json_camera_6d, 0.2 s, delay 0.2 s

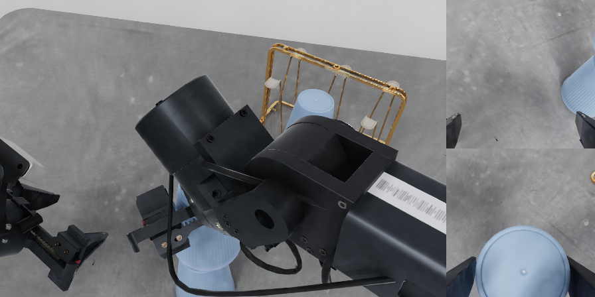R -20 54 480, -22 10 97, 89 -40 24, 63. L -176 84 529, 46 3 88, 78 46 -42, 84. Camera 622, 0 -65 -76
{"right": {"position": [-0.020, 0.054, 0.480], "rotation": [-0.410, -0.912, 0.005, 0.886, -0.396, 0.240], "gripper": 0.063}, "left": {"position": [-0.176, 0.084, 0.529], "rotation": [0.423, -0.886, -0.191, 0.778, 0.463, -0.425], "gripper": 0.084}}

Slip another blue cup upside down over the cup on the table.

{"right": {"position": [-0.023, 0.057, 0.483], "rotation": [-0.405, -0.914, 0.011, 0.890, -0.392, 0.235], "gripper": 0.048}, "left": {"position": [-0.203, 0.071, 0.526], "rotation": [0.445, -0.887, -0.120, 0.795, 0.453, -0.404], "gripper": 0.084}}
